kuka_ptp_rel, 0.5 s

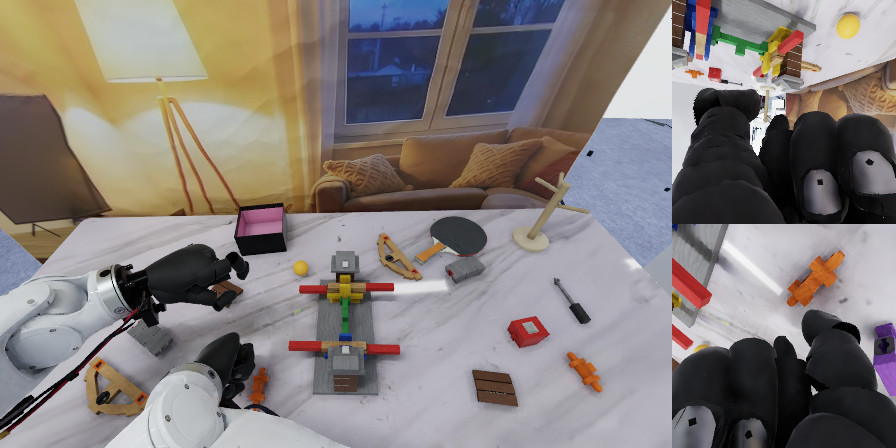R joints -61 -103 12 -76 -100 35 73, 348 166 78, 1 -26 -97, -100 3 -1, 20, tips -53 -115 189, -42 -143 198, -50 -116 104, -25 -109 113, -14 -106 107. L joints 78 -36 -62 -89 40 -43 10, 452 168 198, -3 -76 -65, 86 -36 38, 20, tips -18 123 206, -7 139 204, -23 116 122, -2 109 119, 11 106 112. Camera 164 -9 619, 72 1 -69, 0 -100 -2

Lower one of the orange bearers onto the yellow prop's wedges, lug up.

R: PTP_REL {A1 -1.80, A2 0.98, A3 -0.41, A4 2.33, A5 1.17, A6 1.03, A7 -4.52}
R: GRIP(22.6)
L: GRIP(22.4)
